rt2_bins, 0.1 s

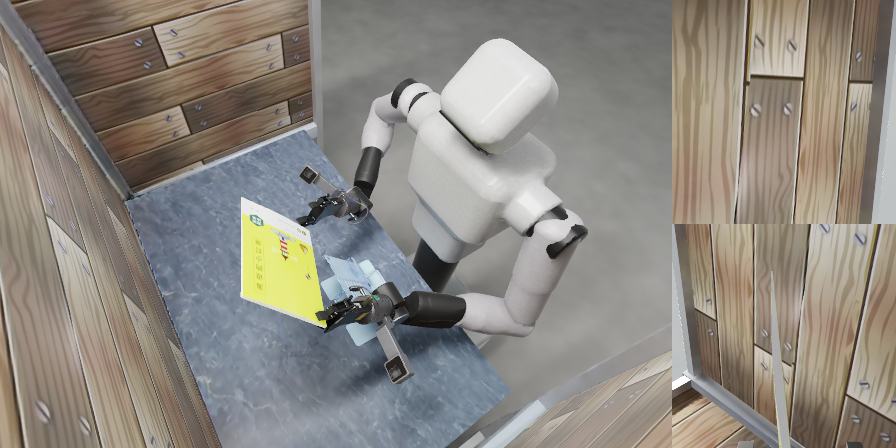R 349 -141 318, 73 28 62, 65 -3 -76, 44. L 468 128 415, 69 1 72, -72 9 69, 7. Camera 570 357 1075, -29 -48 -83, -86 51 0

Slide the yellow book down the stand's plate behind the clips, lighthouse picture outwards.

0 126 126 125 128 131 131 96 128 128 128 129 128 128 255
